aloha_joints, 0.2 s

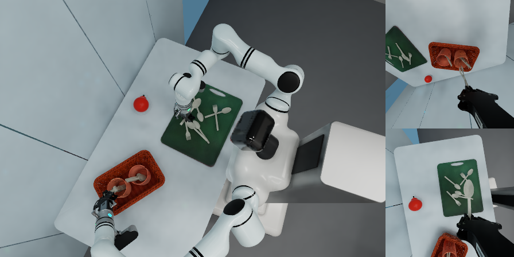R joints 82 84 -130 -84 -92 -94 -6, 308 -75 261, 0 0 -100, -98 20 0, 9. L joints -39 -40 145 66 26 45 58, 466 341 301, 50 -40 -77, 49 86 -13, 3. Camera 138 242 1312, 11 -26 -96, -92 -39 0
[-0.682, -0.701, 2.536, 1.148, 0.448, 0.785, 1.004, 0.04, 1.438, 1.462, -2.275, -1.473, -1.613, -1.642, -0.111, 0.14]

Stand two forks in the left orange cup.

[-0.685, -0.706, 2.531, 1.144, 0.449, 0.781, 1.010, 0.00, 1.438, 1.462, -2.275, -1.473, -1.613, -1.642, -0.111, 0.00]
